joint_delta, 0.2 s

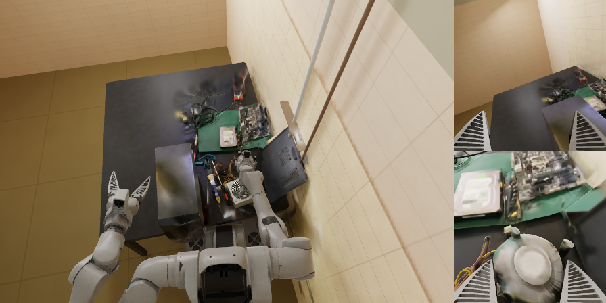R joints -66 3 -11 -72 23 -47 -30, 670 -154 45, 62 -9 -78, -15 -99 0, 98. L joints 130 37 -108 -168 -124 69 26, 354 333 576, 93 0 -36, -10 -96 -27, 119. Camera -123 -19 1537, 51 -2 -86, -6 -100 -2

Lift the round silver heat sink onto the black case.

R494515520402518409452490
